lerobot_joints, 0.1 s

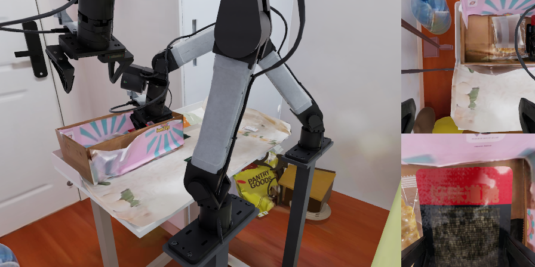R joints 43 130 106 -50 15 42, 397 81 47, 37 -1 -93, -2 -100 0, 70. L joints 20 77 90 -79 9 19, 274 306 271, 43 0 -90, 0 -100 0, 98. Camera -276 573 401, 62 -68 -40, -74 -67 -1
{"right_j1.pos": 43.0, "right_j2.pos": 130.0, "right_j3.pos": 105.8, "right_j4.pos": -49.9, "right_j5.pos": 15.2, "right_j6.pos": 41.8, "right_grip.pos": 71, "left_j1.pos": 20.2, "left_j2.pos": 77.0, "left_j3.pos": 90.3, "left_j4.pos": -79.2, "left_j5.pos": 8.8, "left_j6.pos": 18.6, "left_grip.pos": 100}

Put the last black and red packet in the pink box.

{"right_j1.pos": 43.6, "right_j2.pos": 129.9, "right_j3.pos": 105.9, "right_j4.pos": -49.8, "right_j5.pos": 17.0, "right_j6.pos": 42.5, "right_grip.pos": 66, "left_j1.pos": 20.2, "left_j2.pos": 77.0, "left_j3.pos": 90.3, "left_j4.pos": -79.2, "left_j5.pos": 8.8, "left_j6.pos": 18.6, "left_grip.pos": 100}
